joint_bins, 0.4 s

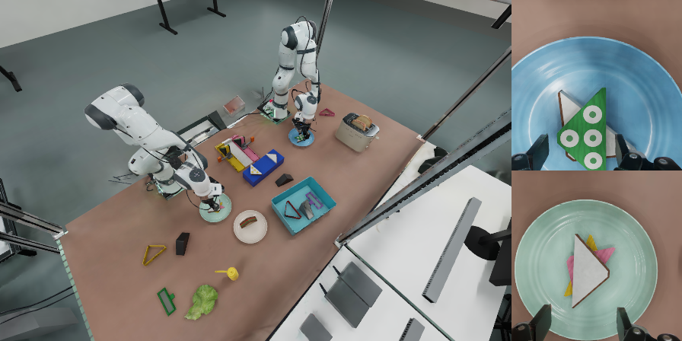R joints 22 -12 -8 -163 -4 151 -83, 345 -437 100, -1 0 -100, 98 18 -1, 64. L joints 22 0 -35 -168 6 169 94, 322 447 30, 1 1 -100, -92 38 0, 65. Camera 871 -572 1204, -40 38 -83, 68 73 0

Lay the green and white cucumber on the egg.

128 128 128 128 128 128 128 196 127 128 129 128 127 128 128 197
